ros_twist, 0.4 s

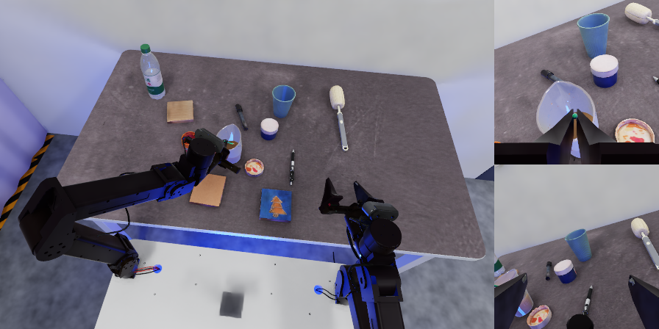R 224 -251 211, 96 27 -8, 22 -89 -40, 91. L 341 73 174, 86 -31 -40, -40 -90 -18, 3. Camera -159 -29 879, 52 3 -85, 11 -99 3

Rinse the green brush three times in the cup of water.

right_twist: {linear: {x: 0.000, y: 0.000, z: 0.000}, angular: {x: 0.00, y: 0.00, z: 0.00}}
right_gripper: {position: 0.091}
left_twist: {linear: {x: 0.003, y: -0.001, z: 0.091}, angular: {x: -0.01, y: 0.01, z: 0.00}}
left_gripper: {position: 0.000}
